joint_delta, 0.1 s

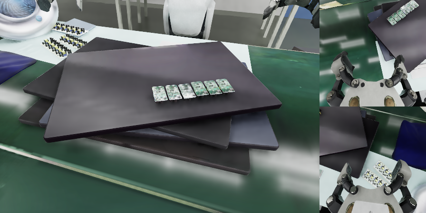R joints -109 -57 111 -124 -51 -12 50, 397 -344 162, 76 20 -62, 27 -96 1, 120. L joints 110 -84 -117 -133 62 -26 -59, 350 348 182, 76 -12 -63, -18 -98 -2, 120. Camera 955 150 364, -70 -19 -68, -27 96 1

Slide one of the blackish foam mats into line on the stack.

R583521426568476504500500 L493483529508551530502500
